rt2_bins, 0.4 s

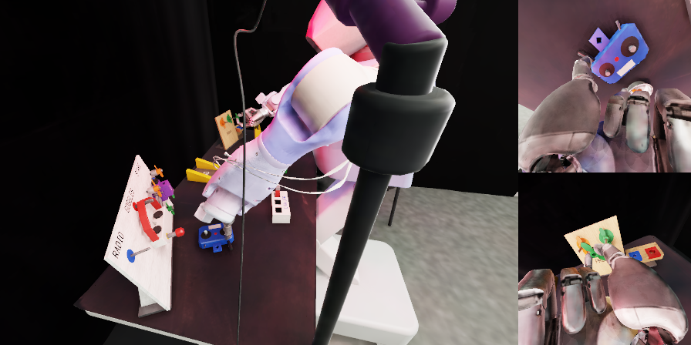R 521 -335 168, 99 -12 5, -13 -90 41, 13, tips -47 -78 196, -45 -99 196, -28 -75 101, -8 -76 93, 11 -84 84. L 430 331 56, 32 13 -94, 39 -92 1, 90, tips -61 45 196, -62 152 196, -28 79 96, -7 80 91, 13 87 82. Camera 236 816 597, 12 -82 -55, -99 -15 0

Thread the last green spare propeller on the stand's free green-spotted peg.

0 130 122 126 138 137 120 236 128 128 128 128 128 128 128 128 128 128 128 128 128 128 128 128 128 128 128 128 128 14 128 128 128 128 128 128 128 128 128 128 128 128 128 128 128
